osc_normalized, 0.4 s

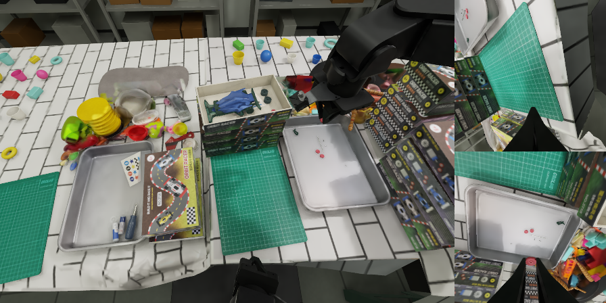R 514 -194 208, 1 -5 -100, 94 33 0, 12. L 233 -27 84, 64 -18 -74, -71 21 -67, 0. Base. Camera 218 24 567, 50 1 -86, 0 -100 -1

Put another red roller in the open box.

[0.410, 0.465, 0.050, 0.070, 0.025, -0.099, 1.00, 0.000, 0.000, 0.000, 0.000, 0.000, 0.000, 1.00, 0.000, 0.000, 0.000]
